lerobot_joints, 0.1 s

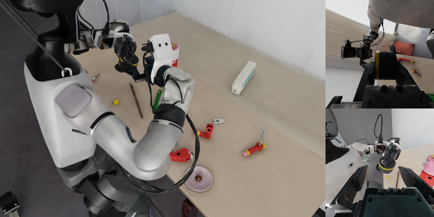R joints -34 -80 6 -26 92 30 56, 185 -42 268, -16 98 -14, 97 13 -19, 75. L joints -56 57 -41 -3 -34 -57 -61, 185 7 235, -36 -92 -15, -26 25 -93, 34. Camera -66 -547 624, 40 61 -69, 83 -56 0
{"right_j1.pos": -34.0, "right_j2.pos": -79.9, "right_j3.pos": 5.9, "right_j4.pos": -25.8, "right_j5.pos": 92.4, "right_j6.pos": 29.8, "right_j7.pos": 55.9, "right_grip.pos": 93, "left_j1.pos": -56.1, "left_j2.pos": 57.4, "left_j3.pos": -40.8, "left_j4.pos": -3.3, "left_j5.pos": -34.4, "left_j6.pos": -57.0, "left_j7.pos": -60.8, "left_grip.pos": 42}

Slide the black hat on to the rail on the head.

{"right_j1.pos": -34.0, "right_j2.pos": -79.8, "right_j3.pos": 5.8, "right_j4.pos": -25.8, "right_j5.pos": 92.3, "right_j6.pos": 29.9, "right_j7.pos": 55.9, "right_grip.pos": 94, "left_j1.pos": -56.8, "left_j2.pos": 53.8, "left_j3.pos": -40.0, "left_j4.pos": -2.7, "left_j5.pos": -33.7, "left_j6.pos": -58.2, "left_j7.pos": -58.9, "left_grip.pos": 25}
